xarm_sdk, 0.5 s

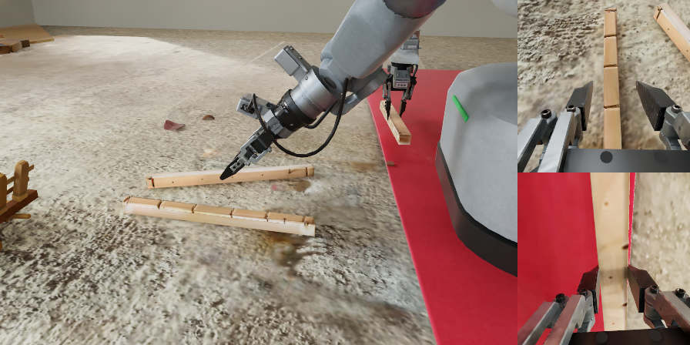R 116 -510 67, 2 -8 -100, 99 12 1, 30. L 433 79 98, 71 0 -71, 0 -100 0, 48. Camera 194 851 420, 21 -90 -37, -97 -23 0
right.set_servo_cartesian([116.5, -509.7, 66.9, 179.5, 4.4, 96.6])
right.set_gripper_position(250)
left.set_servo_cartesian([433.3, 79.1, 97.8, 179.8, -45.1, 0.0])
left.set_gripper_position(402)

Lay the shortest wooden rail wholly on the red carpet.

right.set_servo_cartesian([77.2, -530.2, 26.3, 180.0, 4.6, 89.5])
right.set_gripper_position(0)
left.set_servo_cartesian([433.4, 79.0, 97.9, 179.8, -45.1, 0.1])
left.set_gripper_position(412)
